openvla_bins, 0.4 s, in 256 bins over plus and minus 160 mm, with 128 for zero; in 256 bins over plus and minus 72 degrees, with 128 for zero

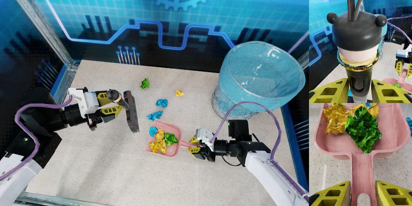R 147 172 663, -83 9 55, 26 -81 52, 24. L -108 1 485, 92 -27 27, 35 89 -29, 23. Camera 763, -1 -45 -89

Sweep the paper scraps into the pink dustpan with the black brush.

143 103 105 131 129 139 0 135 114 139 129 126 131 0
